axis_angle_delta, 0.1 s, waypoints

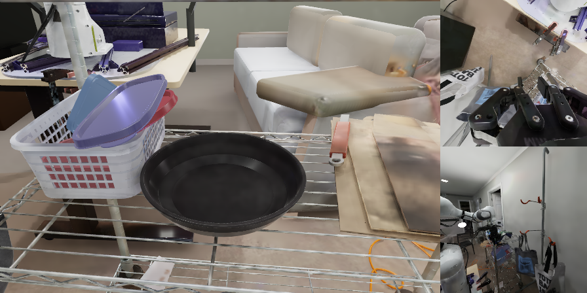R 34 -294 399, -21 -1 -98, 83 53 -18, 31. Camera 494 -909 285, -3 87 -49, 100 4 1

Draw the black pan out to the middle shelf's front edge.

position: 2.3 2.6 -0.7; rotation: -0.28 0.46 0.84 7.0; gripper: 3.2
